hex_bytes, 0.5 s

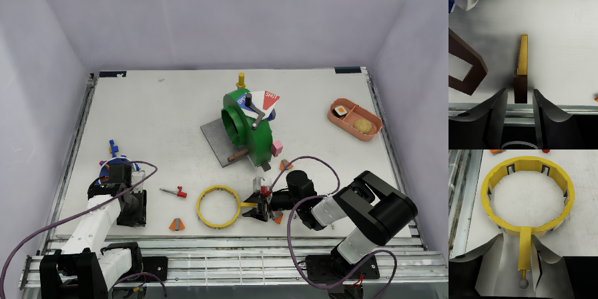R 45 930 336, -96 27 3, 3 1 100, 33. L -292 952 303, 1 98 20, 100 -2 4, 31. Camera 971, -2 86 51, 100 2 0

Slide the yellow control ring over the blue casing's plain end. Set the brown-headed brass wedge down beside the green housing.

7FD8007FD7FB8007FC9577EB8028117FE7F48019DD
